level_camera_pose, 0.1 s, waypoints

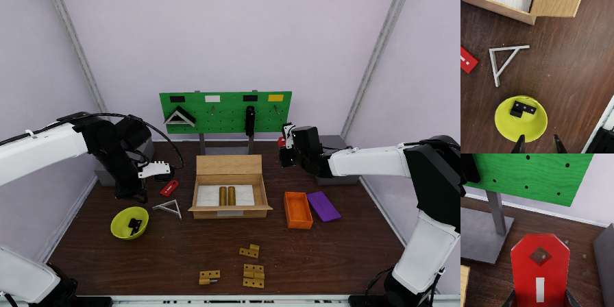R 209 503 629, -12 48 87, 97 -12 20, 39. L -243 475 390, 16 98 8, 33 2 -94, 24. Camera 664, 0 63 77, 100 0 0
R552626407488548587597488520039 L439619347516598508533502406024

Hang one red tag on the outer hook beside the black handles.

R551610411490515598599495511000 L439619347516598509533503406024
